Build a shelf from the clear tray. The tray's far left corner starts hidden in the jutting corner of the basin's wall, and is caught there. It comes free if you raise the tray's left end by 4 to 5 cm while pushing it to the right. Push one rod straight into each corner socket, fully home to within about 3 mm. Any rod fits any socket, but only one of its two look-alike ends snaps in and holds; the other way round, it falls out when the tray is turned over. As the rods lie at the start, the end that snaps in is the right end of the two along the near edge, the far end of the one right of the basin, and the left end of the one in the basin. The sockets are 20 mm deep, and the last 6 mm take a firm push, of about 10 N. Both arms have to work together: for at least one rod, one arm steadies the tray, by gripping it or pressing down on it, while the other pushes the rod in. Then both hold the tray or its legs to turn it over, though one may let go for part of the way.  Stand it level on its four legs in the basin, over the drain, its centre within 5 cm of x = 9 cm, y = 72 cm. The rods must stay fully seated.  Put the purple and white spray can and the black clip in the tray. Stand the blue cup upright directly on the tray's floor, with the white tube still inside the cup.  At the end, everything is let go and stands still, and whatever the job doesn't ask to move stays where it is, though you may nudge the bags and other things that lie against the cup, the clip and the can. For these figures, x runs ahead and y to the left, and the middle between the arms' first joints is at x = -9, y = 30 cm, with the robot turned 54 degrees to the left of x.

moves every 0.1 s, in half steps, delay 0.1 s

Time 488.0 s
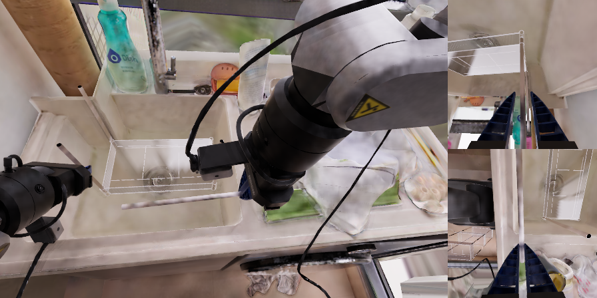C556 R519594290484599498483499598008e593514286 L432620311500573569400502499029e404578203

R435450589493494538493 L512464472507504488500
R434460591490496543493 L522432441512506477500
R434468591490496543493 L526446439516510463500
R431470589490496543493 L535470451519512453500
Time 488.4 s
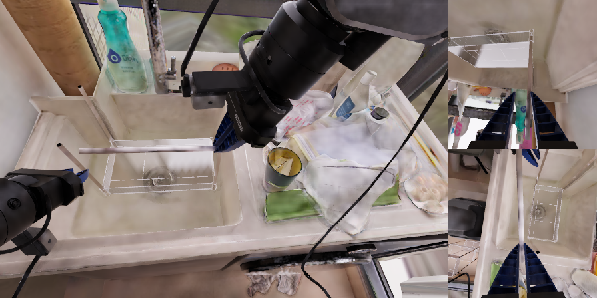C556 R506584307458590490474498597008e592517287 L437612304513567573401515504029e401572194

R426502579492496540493 L535472474521508454500
R421534571495496535493 L544460501524504454500
R421560552497496528493 L552442541526498457500
R421570548500498526493 L560434567529494461500
